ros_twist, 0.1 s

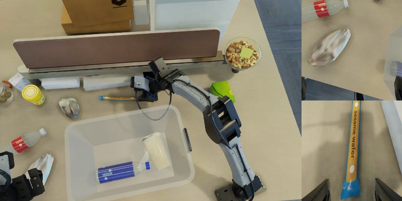R 520 -60 47, 21 68 -70, 96 -28 0, 49. L 269 358 302, 46 1 -89, 1 -100 -1, 98. Camera 112 30 951, 37 -14 -92, -35 -94 0

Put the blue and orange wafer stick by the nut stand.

right_twist: {linear: {x: 0.008, y: 0.032, z: -0.041}, angular: {x: -0.01, y: 0.04, z: -0.03}}
right_gripper: {position: 0.049}
left_twist: {linear: {x: 0.000, y: 0.000, z: 0.000}, angular: {x: 0.00, y: 0.00, z: 0.00}}
left_gripper: {position: 0.098}
